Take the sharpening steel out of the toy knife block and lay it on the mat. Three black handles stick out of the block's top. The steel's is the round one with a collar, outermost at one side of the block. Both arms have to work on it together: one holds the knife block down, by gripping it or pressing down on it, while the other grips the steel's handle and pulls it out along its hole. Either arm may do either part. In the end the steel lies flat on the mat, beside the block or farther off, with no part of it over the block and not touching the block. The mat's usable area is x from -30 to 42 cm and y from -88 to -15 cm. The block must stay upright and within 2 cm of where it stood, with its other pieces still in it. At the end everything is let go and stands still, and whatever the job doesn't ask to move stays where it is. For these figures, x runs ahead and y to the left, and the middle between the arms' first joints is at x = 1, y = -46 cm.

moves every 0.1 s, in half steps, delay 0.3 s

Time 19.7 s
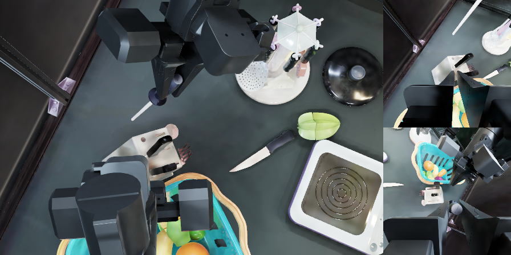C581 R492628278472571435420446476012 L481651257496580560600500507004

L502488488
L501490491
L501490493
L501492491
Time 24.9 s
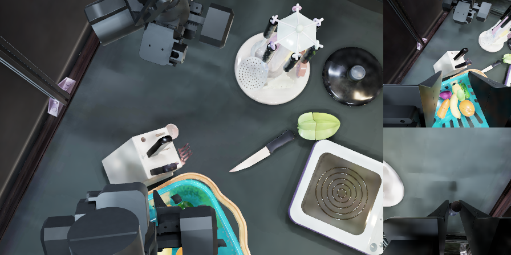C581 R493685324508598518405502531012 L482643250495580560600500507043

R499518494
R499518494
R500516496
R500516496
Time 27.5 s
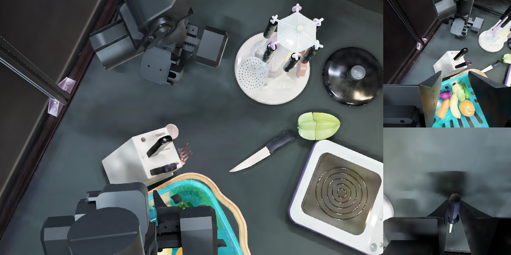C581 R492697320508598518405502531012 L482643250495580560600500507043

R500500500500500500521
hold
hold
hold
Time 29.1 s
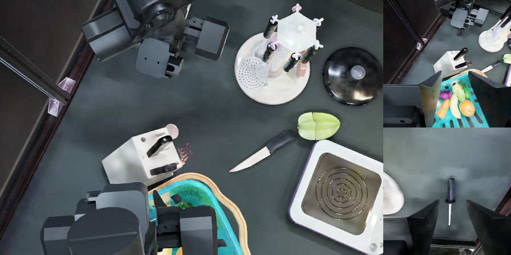C581 R492685320508598518405502531042 L482643250495580560600500507043

hold
hold
hold
hold
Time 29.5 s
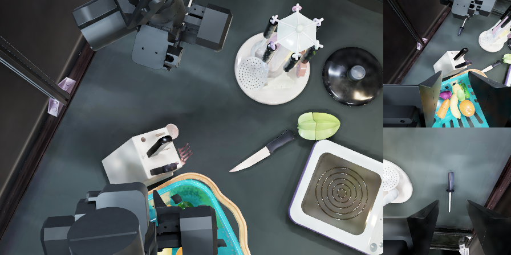C581 R492676320508598518405502531042 L482643250495580560600500507043

hold
hold
hold
hold
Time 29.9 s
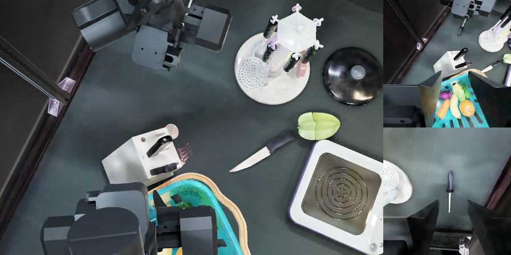C581 R492676320508598518405502531042 L482643250495580560600500507043

hold
hold
hold
hold
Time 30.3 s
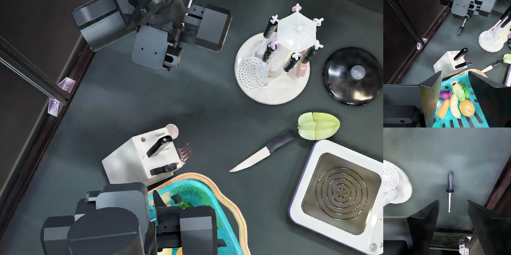C581 R492676320508598518405502531042 L482643250495580560600500507043

hold
hold
hold
hold
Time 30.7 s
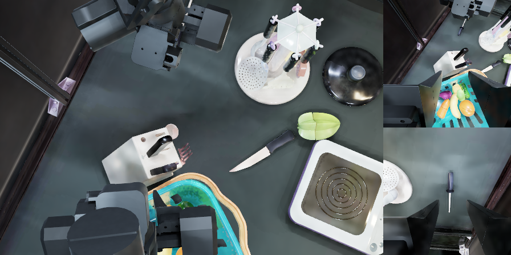C581 R492676320508598518405502531042 L482643250495580560600500507043

done
